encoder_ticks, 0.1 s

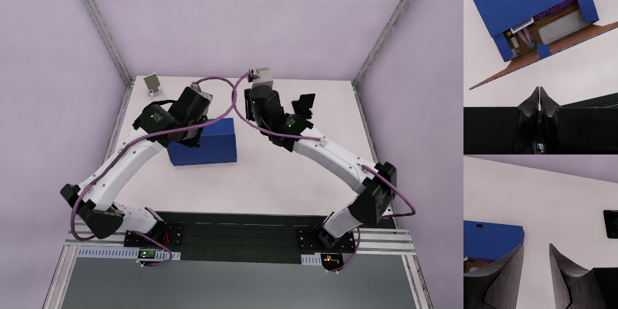R joints 47 90 84 -18 34 11, 374 -32 293, 93 19 -33, 21 -98 5, 29. L joints -40 76 91 -72 -18 -14, 243 161 269, 59 -9 -80, -30 -95 -12, 0. Camera -187 29 930, 49 1 -87, 3 -100 0
2583,3072,3005,1846,2431,2170,29,1594,2910,3078,1233,1847,1884,0

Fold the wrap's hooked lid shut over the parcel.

2533,3017,3011,1826,2386,2147,35,1518,2936,3031,1233,1786,1837,0
